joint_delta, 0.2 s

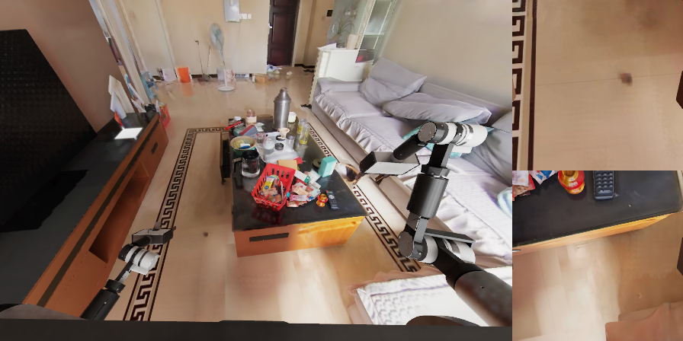R joints 149 -78 -85 -92 7 130 -3, 652 -459 390, 37 -2 -93, -6 -100 0, 74. L joints -79 -89 103 -101 15 46 -20, 616 470 32, 72 1 -69, 3 -100 1, 74. Torso joints 406. Base. Head 0 41. Camera 134 -2 882, 75 0 -66, 1 -100 1

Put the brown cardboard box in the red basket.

B509498508
